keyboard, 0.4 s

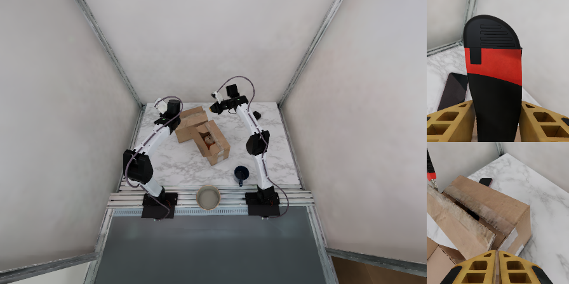R -9 759 675, -81 54 22, 43 30 85, 1. L -276 715 633, -46 40 80, 69 -40 60, 37. Camera 984, 1 87 49, 100 -1 0

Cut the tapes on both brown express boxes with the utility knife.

R> f1 x1 L> d2 r7 s8 x37
